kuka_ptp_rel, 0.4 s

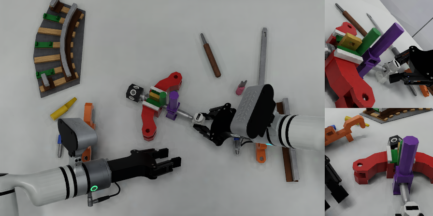R joints 39 90 15 60 -7 17 -118, 365 -74 28, 32 65 -70, 90 -43 1, 22. L joints -29 -101 -10 -51 -25 -37 117, 283 1 43, 30 -85 -44, -56 -53 64, 40. Camera 110 14 790, 35 0 -93, 0 -100 0

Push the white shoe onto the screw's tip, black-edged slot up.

R: PTP_REL {A1 1.13, A2 0.98, A3 -0.30, A4 -0.48, A5 0.18, A6 -0.73, A7 0.72}
R: GRIP(0.0)
L: GRIP(40.4)
